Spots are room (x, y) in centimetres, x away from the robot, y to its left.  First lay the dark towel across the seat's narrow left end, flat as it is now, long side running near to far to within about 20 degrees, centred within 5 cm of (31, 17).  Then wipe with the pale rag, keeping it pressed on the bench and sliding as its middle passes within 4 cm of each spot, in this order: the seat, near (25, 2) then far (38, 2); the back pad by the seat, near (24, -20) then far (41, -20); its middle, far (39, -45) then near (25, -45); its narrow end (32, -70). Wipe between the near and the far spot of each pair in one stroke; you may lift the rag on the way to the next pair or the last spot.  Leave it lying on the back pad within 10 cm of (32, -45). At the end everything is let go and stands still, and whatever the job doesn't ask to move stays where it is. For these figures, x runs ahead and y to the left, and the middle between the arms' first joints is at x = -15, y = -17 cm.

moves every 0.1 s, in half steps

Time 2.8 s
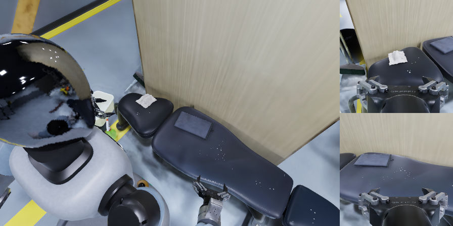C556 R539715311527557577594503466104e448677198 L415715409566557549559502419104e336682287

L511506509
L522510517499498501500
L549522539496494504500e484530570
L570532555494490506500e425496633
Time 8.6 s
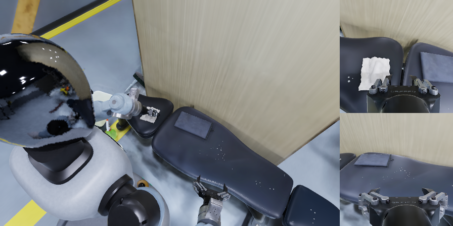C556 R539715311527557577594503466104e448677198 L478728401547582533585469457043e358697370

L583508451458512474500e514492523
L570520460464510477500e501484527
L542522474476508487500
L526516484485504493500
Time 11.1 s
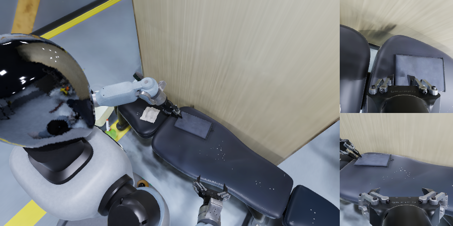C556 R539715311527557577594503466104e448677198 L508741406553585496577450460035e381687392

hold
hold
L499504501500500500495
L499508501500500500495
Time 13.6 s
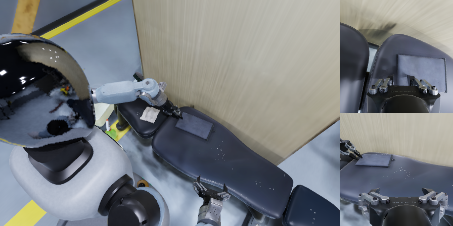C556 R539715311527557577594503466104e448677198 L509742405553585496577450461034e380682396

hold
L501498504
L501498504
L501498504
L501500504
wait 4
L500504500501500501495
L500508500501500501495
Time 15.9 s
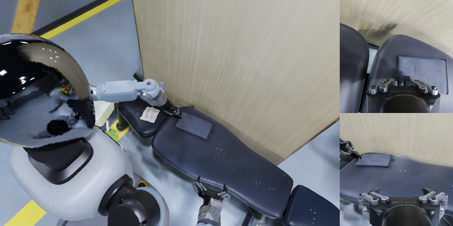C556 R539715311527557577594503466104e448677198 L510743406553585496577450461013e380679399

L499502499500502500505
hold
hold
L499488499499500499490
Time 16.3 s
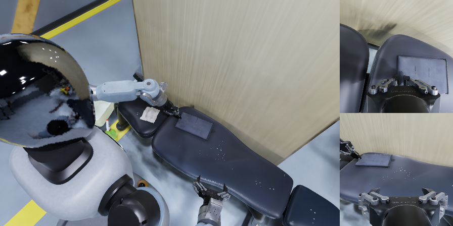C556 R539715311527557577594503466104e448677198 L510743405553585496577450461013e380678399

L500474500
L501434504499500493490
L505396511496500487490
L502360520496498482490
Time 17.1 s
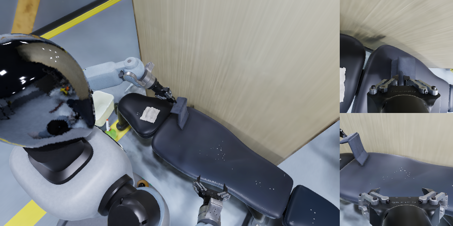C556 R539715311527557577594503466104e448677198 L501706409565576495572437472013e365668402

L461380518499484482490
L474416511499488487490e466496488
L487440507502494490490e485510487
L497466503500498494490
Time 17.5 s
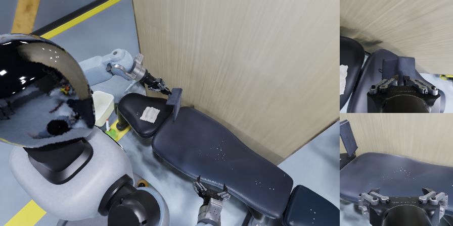C556 R539715311527557577594503466104e448677198 L495694411569572498570432478013e358666400

L501478504
L504484504
L507482504
L507482504
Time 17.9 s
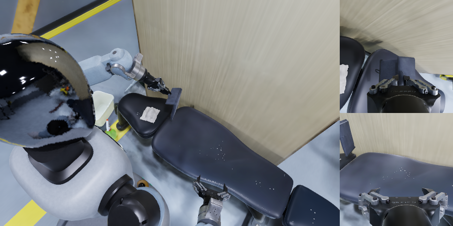C556 R539715311527557577594503466104e448677198 L495693411569572498570432478013e358666400

L507482504
L506488503
L504492501
L503496500
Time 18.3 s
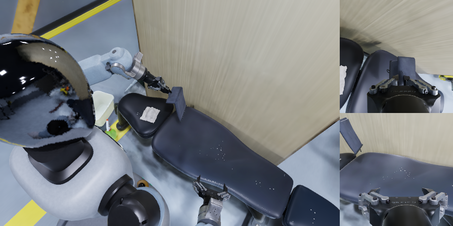C556 R539715311527557577594503466104e448677198 L496692411570571499569431478013e358666400

hold
hold
hold
hold
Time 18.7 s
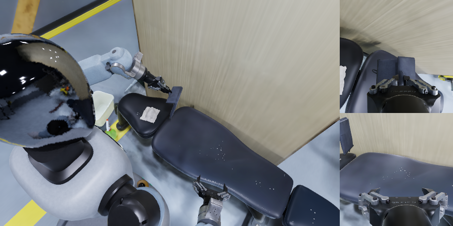C556 R539715311527557577594503466104e448677198 L496691411570571499569431478013e358666400

hold
hold
hold
hold
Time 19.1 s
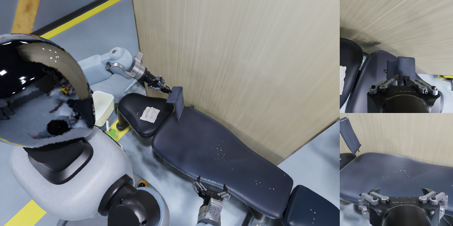C556 R539715311527557577594503466104e448677198 L496691411570571499569431478013e358666400

hold
hold
hold
hold
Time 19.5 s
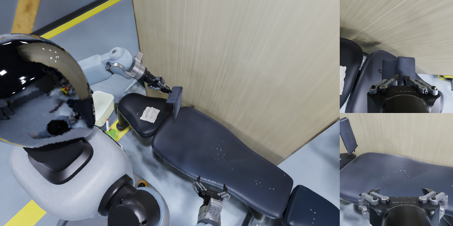C556 R539715311527557577594503466104e448677198 L496691411570571499569431478013e358666400

hold
hold
hold
hold
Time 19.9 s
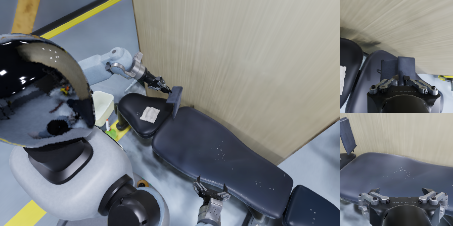C556 R539715311527557577594503466104e448677198 L496691411570571499569431478013e358666400

hold
hold
hold
hold
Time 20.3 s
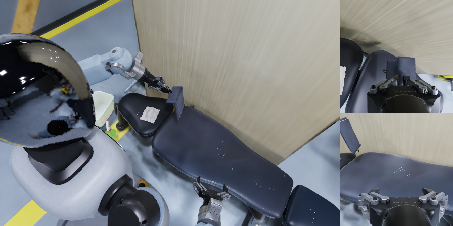C556 R539715311527557577594503466104e448677198 L496691411570571499569431478013e358666400

hold
hold
hold
hold
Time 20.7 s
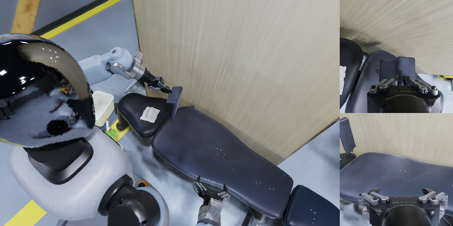C556 R539715311527557577594503466104e448677198 L496691411570571499569431478013e358666400

hold
hold
hold
hold
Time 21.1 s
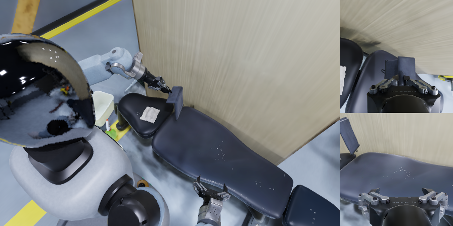C556 R539715311527557577594503466104e448677198 L496691411570571499569431478013e358666400

hold
hold
hold
hold
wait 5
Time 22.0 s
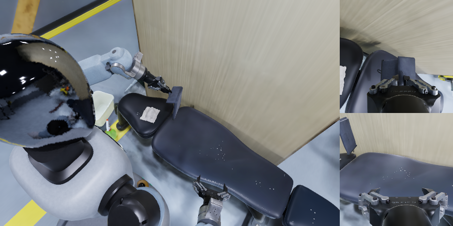C556 R539715311527557577594503466104e448676198 L496691411570571499569431478013e357665400

R500500500500500500462 L490500510499492499490
R500500500500500500462 L480500519499486499490
R497500508501500501470e523476475 L455502543499472499490
R494498517501500504489e535474470 L437502561497458500490e448506469
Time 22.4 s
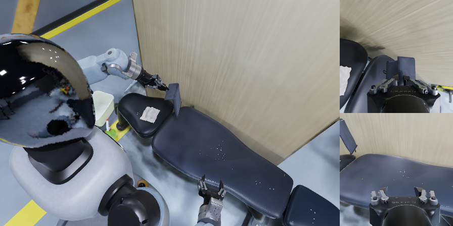C556 R540715312527557578594504465067e451676196 L490691418571570509571430490013e352664397

R482500534503496509500 L414504578496446501490e441508459
R479494551505496511500 L405504583493440498490
R474488574508496514500e562528504 L399504591496436499490
R469486591511496517500e576536510 L399504591496436499490
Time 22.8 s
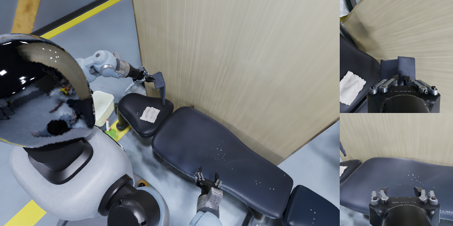C556 R535714324520556580593514467066e461678196 L471692436561570536567430524013e341663391

R461486604511492520500 L402506586493438498490e479516473
R461484610512494521500 L404508587494438500490e496530479
R458490607512494521500e628516515 L424516568494444497490
R451496605511492523500e611524532 L440522553496448499490
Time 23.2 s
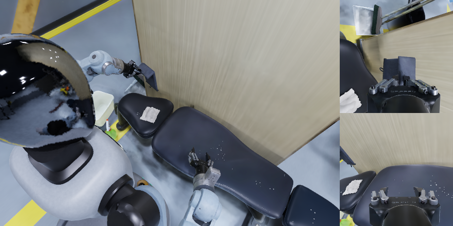C556 R527711345508551586591532473066e482684199 L454693453542571557549430552013e339666387

R447500601511492523500 L460528533494468500490
R441500601512494524500 L476526521496486501490
R436504595503492511500e575536564 L473544521496492501490e498524480
R435506588493488498500e616514563 L473566518496496504490e494534470
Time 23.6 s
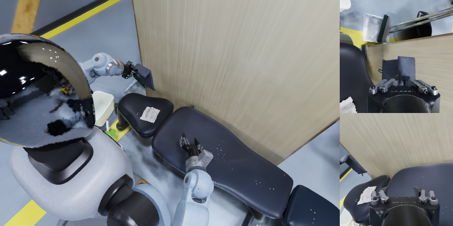C556 R515712364498548588588543478066e497692212 L448700457535573559543431559013e340669386

R428506581486484486500 L475594500493500504490
R422510578482482481500 L479602487493500504490
R414512572482482481500e636490621 L471600464491500505490e484538449
R418516568482482478500e620486637 L461586451493500507490e480536442
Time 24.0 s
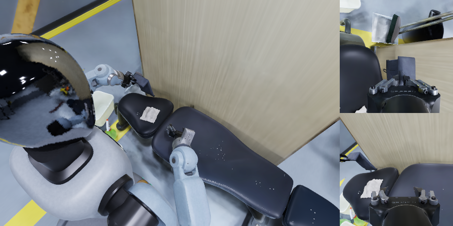C556 R500715379496560580594530483066e521692233 L443718454532576557544435562013e336675377

R414518563481482480500 L453568437491500505490
R412518565482484481500 L450556431493500504490
R412518565483484480500 L449548430493500504490e459506431
R417522563483484480500e536474673 L446550427491502505490e465514423
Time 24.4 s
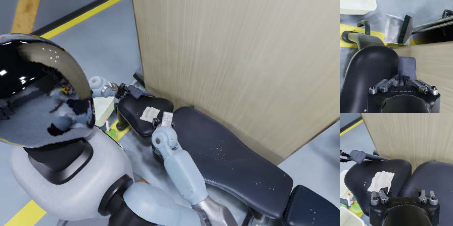C556 R482719391496570571598516490066e533691264 L433729441530579553546439565013e329677365

R421520562483484480500e521466669 L448550425491502505490
R425520561483486480500 L446548427494500506490
R438518551486488483500 L449546430494500506490e470502417
R451516541488490487500e489464607 L449548430491500505490e476508412
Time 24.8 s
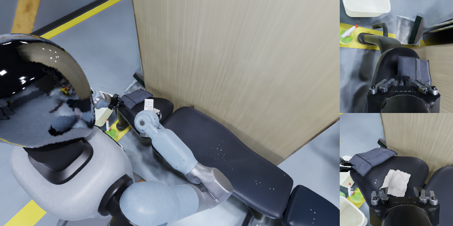C556 R467723401498578562600504499066e532687292 L423738428527582550548443567012e322677351

R474512528492494491500e503458575 L461536445491500503490
R484504521496496493500 L474524464
R494504508 L489510486
R496500504e504488513 L497506491e503508489
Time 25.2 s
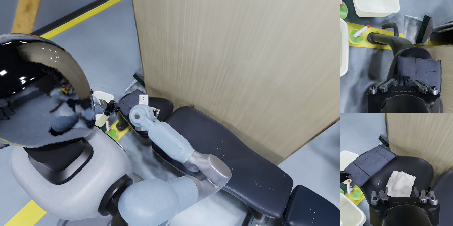C556 R464724404499580560600500501066e532682301 L419742422526584548549446568012e320676342

Re508488506 Le506510494
hold
hold
hold
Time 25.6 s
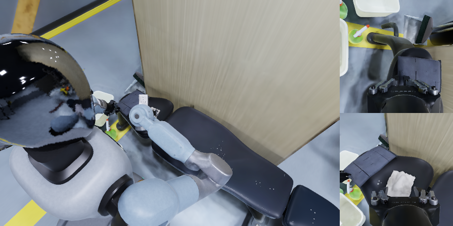C556 R464724405500580560600499501066e533681303 L419742422526584548549445568012e320677341

R500510506500506500500 L501500499499500501524
R500520511499512501500 L500500500499500501524
R497540523496524501500e474494545 L496490493500500500520
R498552532494534500500e459492561 L492480486500500500506e498504474
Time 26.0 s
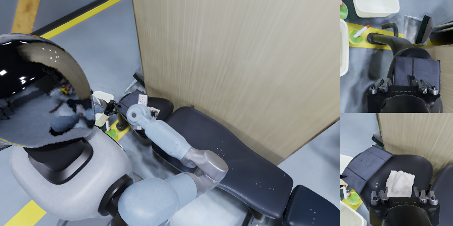C556 R464729408506581558599501488066e529681306 L418741421526584548549446568035e320677341

R501548533494526497500 L485464481500504500500e491494464
R501540524496516499500 L481452483500508497500
R505536517499508499500e500478525 L463440496501522496500
R503536514e509470524 L450434506501532496500
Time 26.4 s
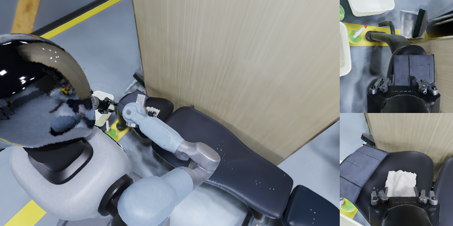C556 R463738412512582556598500478066e525680313 L415731418535583543556444562035e316672333

R510526516 L449448516503524497500
R505522514 L462466515503514497500
R500510508 L480488508500506500500
R500504503e503488509 L489496505
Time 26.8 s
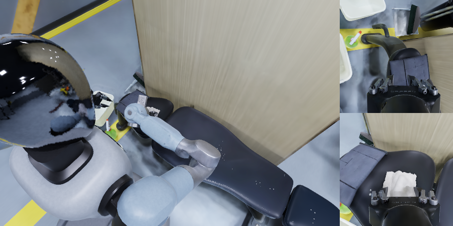C556 R464741414513582556598500478066e525678315 L409724420540582541561443555035e313667327

Re504488507
hold
hold
hold
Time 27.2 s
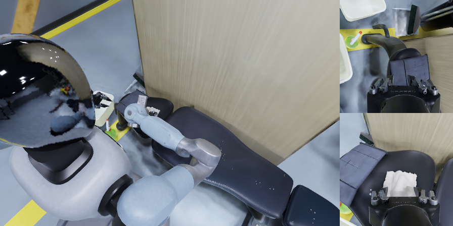C556 R464741414513582556598500478066e526677316 L409724420540582541561443555035e313667327

hold
hold
R499500501500500500460
R499500501500500500460
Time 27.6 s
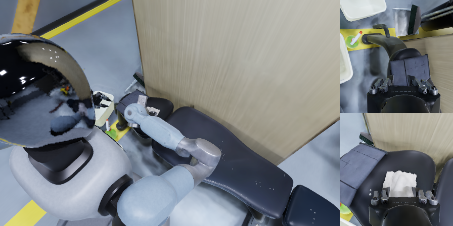C556 R465741414513582556598499478047e526677316 L409724420540582541561443555035e313667327

R497504500500500500460
R499508499500500500463e505486509
R500512500500500500474e505484509
R500514500499498499479
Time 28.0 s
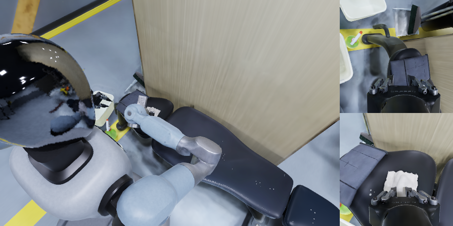C556 R464742415513582556598500478022e527675317 L409724420540582541561443555035e313667327

R501512499497500500479
R500508497499500501479
R500506497
R500506497
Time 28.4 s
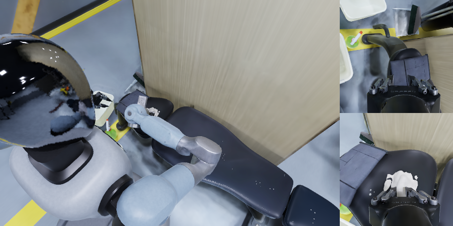C556 R464743415513582556598500478021e526675317 L408724420540582541561443555035e313667327

R500504497
R500504497
R500506497
R500506497
R500504497
R500504497
R500504497
R500504497
R500504497
R500510497
R500514497
R500514497
R501512496
